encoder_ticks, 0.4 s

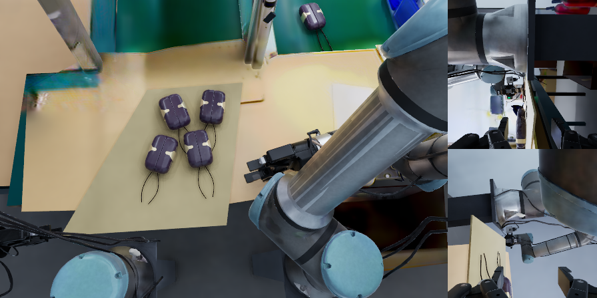R joints 42 -68 141 -73 -61 -84, 216 -79 94, -24 97 2, 12 1 99, 70. L joints 151 -46 117 -71 -127 91, 122 396 10, 13 -99 0, 0 0 -100, 56. Camera 22 25 822, 33 -7 -94, -7 -100 4
2531,1278,3658,1217,1350,1097,70,3761,1524,3385,1243,607,3078,56

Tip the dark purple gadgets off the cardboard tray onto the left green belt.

2531,1278,3658,1218,1350,1097,70,3696,1504,3494,1150,540,3077,24
